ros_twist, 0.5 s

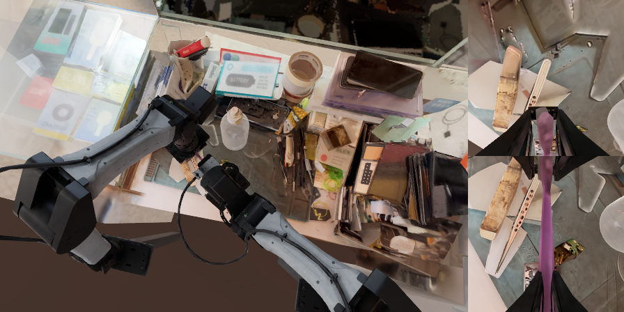R 256 63 71, 41 41 -81, 82 -56 14, 10. L 317 156 68, -2 0 -100, 82 -57 -1, 24. Camera 151 0 776, 24 5 -97, 20 -98 0

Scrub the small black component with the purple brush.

right_twist: {linear: {x: 0.018, y: 0.027, z: -0.015}, angular: {x: -0.03, y: 0.01, z: 0.00}}
right_gripper: {position: 0.000}
left_twist: {linear: {x: 0.003, y: 0.003, z: 0.000}, angular: {x: 0.00, y: 0.00, z: 0.00}}
left_gripper: {position: 0.018}
